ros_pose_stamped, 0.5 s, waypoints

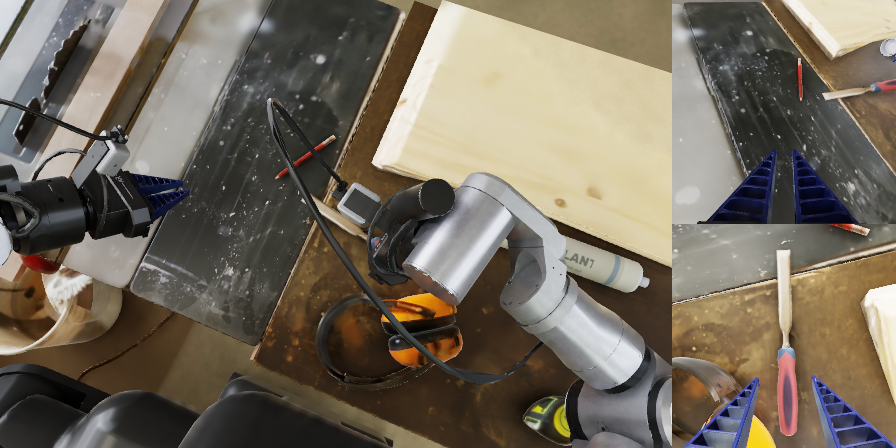R 351 -27 75, 5 28 -96, 98 -20 -1, 55. L 308 285 86, 62 -52 -59, -47 -85 24, 18. Camera 197 -9 891, 18 8 -98, 38 -92 0
right_pose: {position: {x: 0.3506, y: -0.0272, z: 0.0746}, orientation: {x: -0.766, y: -0.626, z: -0.111, w: 0.094}}
right_gripper: {position: 0.0553}
left_pose: {position: {x: 0.3082, y: 0.2854, z: 0.0863}, orientation: {x: 0.874, y: -0.171, z: 0.399, w: 0.217}}
left_gripper: {position: 0.0182}

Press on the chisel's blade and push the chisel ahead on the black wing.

right_pose: {position: {x: 0.3542, y: -0.0443, z: 0.0780}, orientation: {x: -0.767, y: -0.627, z: -0.110, w: 0.086}}
right_gripper: {position: 0.0672}
left_pose: {position: {x: 0.3081, y: 0.2854, z: 0.0860}, orientation: {x: 0.874, y: -0.171, z: 0.399, w: 0.217}}
left_gripper: {position: 0.0175}
